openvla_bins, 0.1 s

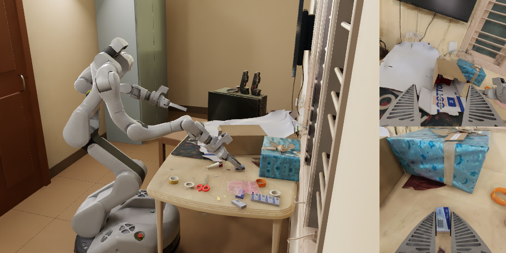R 280 222 1924, 73 61 31, 10 34 -93, 33. L -28 -110 2191, 94 34 0, -1 4 -100, 119. Camera 894, 0 -94 -34

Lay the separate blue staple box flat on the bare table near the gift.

128 128 128 128 128 128 60 128 128 128 128 128 128 252
